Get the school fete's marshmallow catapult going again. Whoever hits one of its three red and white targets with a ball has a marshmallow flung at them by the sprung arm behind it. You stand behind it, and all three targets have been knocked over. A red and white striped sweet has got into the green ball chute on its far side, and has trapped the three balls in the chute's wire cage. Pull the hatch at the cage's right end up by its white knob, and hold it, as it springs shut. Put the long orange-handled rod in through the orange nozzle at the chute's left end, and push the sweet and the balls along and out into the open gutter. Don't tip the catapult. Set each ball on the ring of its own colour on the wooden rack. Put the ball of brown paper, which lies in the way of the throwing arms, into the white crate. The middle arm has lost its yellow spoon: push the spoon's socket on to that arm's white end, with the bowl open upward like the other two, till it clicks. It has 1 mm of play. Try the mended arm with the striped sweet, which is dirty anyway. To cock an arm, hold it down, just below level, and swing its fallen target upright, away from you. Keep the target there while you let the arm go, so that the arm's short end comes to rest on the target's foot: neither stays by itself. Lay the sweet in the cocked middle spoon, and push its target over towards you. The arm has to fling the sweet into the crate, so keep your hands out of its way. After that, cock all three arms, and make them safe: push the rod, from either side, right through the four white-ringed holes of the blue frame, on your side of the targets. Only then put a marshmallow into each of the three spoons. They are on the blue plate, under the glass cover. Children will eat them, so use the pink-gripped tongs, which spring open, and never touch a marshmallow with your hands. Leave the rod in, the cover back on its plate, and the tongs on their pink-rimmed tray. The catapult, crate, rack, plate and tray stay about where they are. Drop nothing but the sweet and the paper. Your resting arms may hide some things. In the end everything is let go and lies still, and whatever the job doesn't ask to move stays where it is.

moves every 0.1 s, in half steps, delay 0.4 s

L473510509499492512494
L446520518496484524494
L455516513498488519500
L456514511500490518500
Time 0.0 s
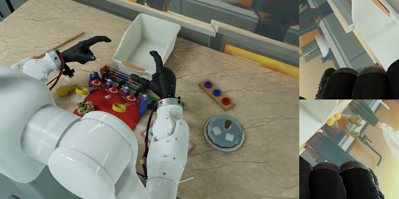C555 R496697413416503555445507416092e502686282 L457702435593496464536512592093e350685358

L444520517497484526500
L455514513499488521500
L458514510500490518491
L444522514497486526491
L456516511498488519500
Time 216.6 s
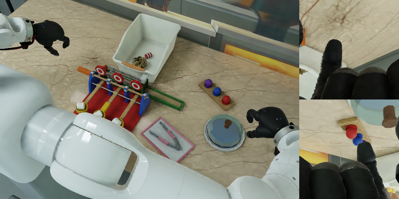C555 R584714365454586522472509405036e544642279 L414707450526596486548499587034e320633387

hold
hold
hold
hold
hold
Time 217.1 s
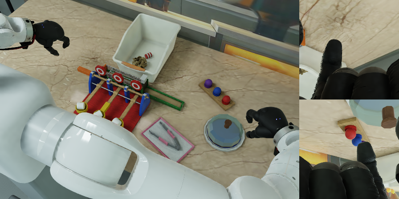C555 R584714365454586521472509404036e544642279 L414707450526596486548499587034e320633387

hold
hold
hold
hold
hold
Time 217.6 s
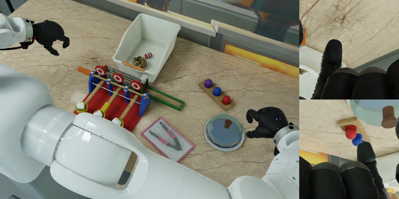C555 R584714365454586522472509404036e544642279 L414707450526596486548499587034e320633387

hold
hold
hold
hold
hold
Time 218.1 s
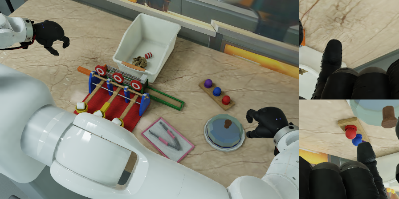C555 R584714365454586522472509404036e544642279 L414707450526596486548499587034e320633387

done
